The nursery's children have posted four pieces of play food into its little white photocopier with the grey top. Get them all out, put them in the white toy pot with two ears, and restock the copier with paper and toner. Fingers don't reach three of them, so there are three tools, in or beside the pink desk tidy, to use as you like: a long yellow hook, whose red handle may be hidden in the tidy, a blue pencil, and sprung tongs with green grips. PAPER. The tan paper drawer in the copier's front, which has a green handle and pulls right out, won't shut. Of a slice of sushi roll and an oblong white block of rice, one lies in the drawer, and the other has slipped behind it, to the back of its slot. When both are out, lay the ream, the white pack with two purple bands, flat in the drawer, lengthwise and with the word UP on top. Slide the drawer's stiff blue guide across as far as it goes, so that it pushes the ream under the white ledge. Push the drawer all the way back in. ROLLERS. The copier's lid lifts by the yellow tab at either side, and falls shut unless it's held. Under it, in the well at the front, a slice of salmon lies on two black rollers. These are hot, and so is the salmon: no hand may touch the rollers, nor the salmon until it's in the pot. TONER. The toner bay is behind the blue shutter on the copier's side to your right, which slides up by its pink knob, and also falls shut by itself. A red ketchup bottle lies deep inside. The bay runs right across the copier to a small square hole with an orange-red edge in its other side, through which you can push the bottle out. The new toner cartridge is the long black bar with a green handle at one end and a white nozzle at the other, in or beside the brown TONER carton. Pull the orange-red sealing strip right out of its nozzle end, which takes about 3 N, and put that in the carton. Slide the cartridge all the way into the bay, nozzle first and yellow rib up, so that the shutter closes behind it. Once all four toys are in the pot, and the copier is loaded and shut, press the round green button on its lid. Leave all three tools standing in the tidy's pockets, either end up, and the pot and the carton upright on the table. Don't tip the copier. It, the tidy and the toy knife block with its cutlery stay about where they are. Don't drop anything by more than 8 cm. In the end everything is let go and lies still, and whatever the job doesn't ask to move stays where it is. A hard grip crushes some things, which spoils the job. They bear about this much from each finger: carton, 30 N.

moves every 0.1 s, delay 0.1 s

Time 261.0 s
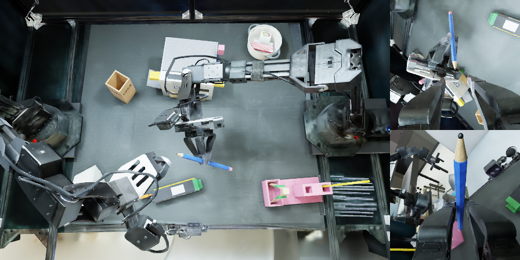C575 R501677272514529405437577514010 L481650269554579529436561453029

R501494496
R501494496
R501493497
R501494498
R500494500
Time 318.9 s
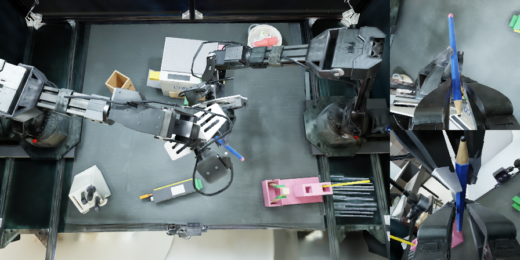C575 R512675284505510401425566503010 L508669291542590508425540447010

R500500501500500499490
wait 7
L500501500500500500514
L500500500499500500514
L500501501500500500511
R499502500
hold
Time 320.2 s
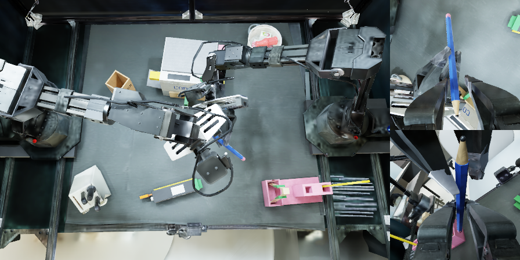C575 R513674284506510401426567502010 L507669291542591508425539446022

hold
hold
L494488500500500500518
L489473498500500500518
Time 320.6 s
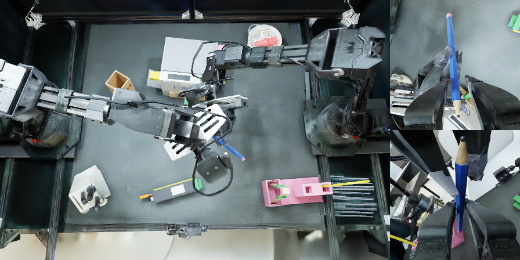C575 R513675284506510401426567503010 L507669291541591508425539447026

L485464497500500499526
L485457494499500498518
L486476482497495498510
L486495471495490498500
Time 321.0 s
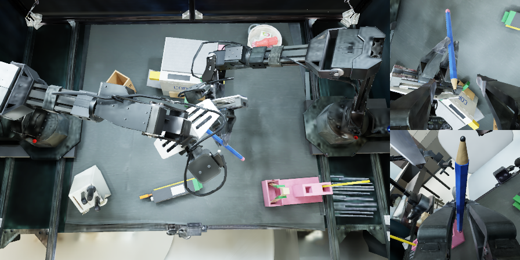C575 R513675284506510401426567503010 L502660290540591509426538445056

L488507465494488498500
R514498495501498504490 L488513465495489499500
R528496490502496507490 L488514467495489499500
R539493487502495508490 L489515469495488499500
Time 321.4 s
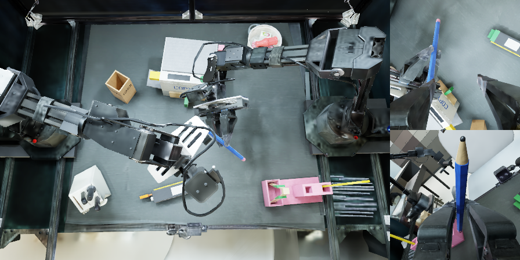C575 R515675283506511401424565502010 L498662279541591508436535432056

R530491489502496506490 L492511477497491500500
R532492487502496506490 L492513478497492500500
R537492486502495508490 L491517476497490501500
R542492484503494509490 L490520472496488500500
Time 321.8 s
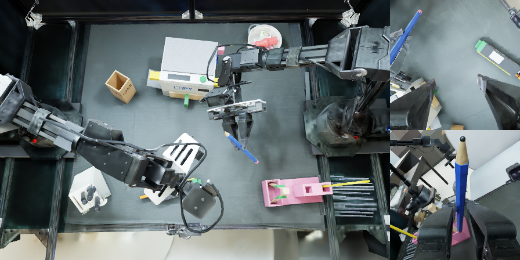C575 R526674280510513401419558500010 L495665270542590508446532422056

R532493487503495506490 L493518477498492501500
R532495486503495506490 L492520480498492501500
R536496485503495507490 L492522481497489501500
R542495483503494509490 L491524479496487500500
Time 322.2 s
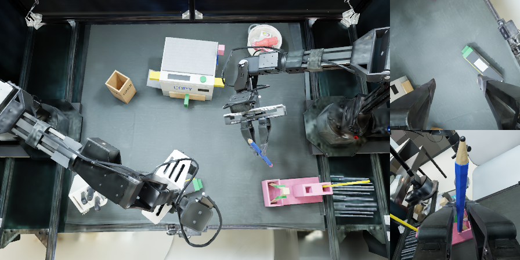C575 R538672277513517402413550497010 L492669261541591509457528414056

R529497488502495506490 L493519484498492501500
R529498487502495506490 L492521487498492501500
R534499484502494508490 L491527489496488500500
R536499482503493509490 L490528488496488500500
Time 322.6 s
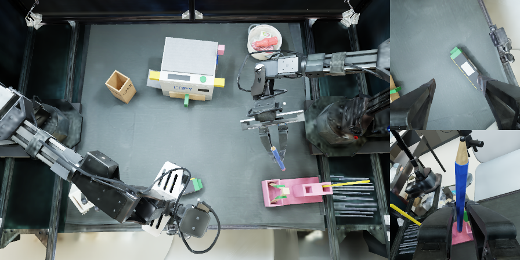C575 R549670273517521404409541493010 L490675256540591509469523408056

R537501481504492510490 L488531489496487500500
R538502479504491512490 L487533492495486500500
R532503482503492510490 L489530496496488500500
R531504481504492511490 L488531501496487500500
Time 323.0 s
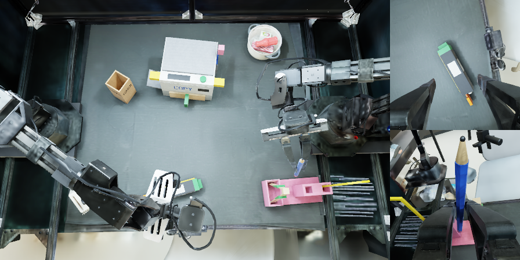C575 R561670266522528406405526486010 L486685252539592509486516402056

R532505479505491513490 L487533505495485500500
R526505482504493510490 L490526505496489499500
R526506482503493509490 L490525506496489499500
R525506483503493509490 L489525507496488499500
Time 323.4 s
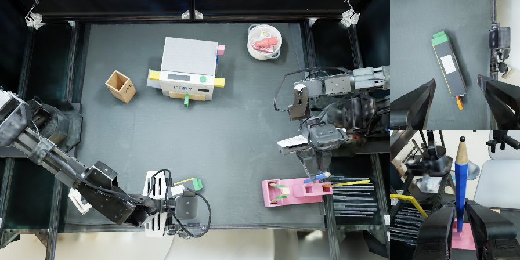C575 R571670260525536410403511478010 L482696253538592510503509400056

R525505482503492509490 L489526508496488499500
R517505488503495505490 L493516505498493499500
R508504495 L495513505498495499500
R502504499 L495512505498494499500
